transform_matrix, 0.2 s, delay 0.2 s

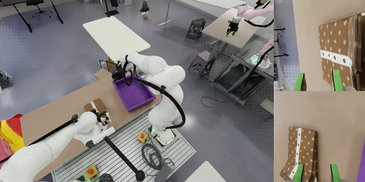R 540 -263 169, 15 73 -67, 1 -68 -73, 36. L 365 4 125, 82 -31 -48, -51 -1 -86, 35. Camera -212 -10 1081, 47 -33 -82, -57 -82 0
right matrix: 0.989 0.006 0.146 0.540 -0.103 -0.681 0.725 -0.263 0.103 -0.732 -0.673 0.169; gripper: 0.036
left matrix: -0.260 -0.508 0.822 0.365 -0.952 -0.009 -0.306 0.004 0.162 -0.862 -0.481 0.125; gripper: 0.035

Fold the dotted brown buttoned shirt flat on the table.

right matrix: 0.989 0.004 0.146 0.540 -0.104 -0.681 0.725 -0.263 0.102 -0.732 -0.674 0.169; gripper: 0.035
left matrix: -0.218 -0.687 0.693 0.377 -0.954 -0.001 -0.301 0.006 0.207 -0.727 -0.655 0.167
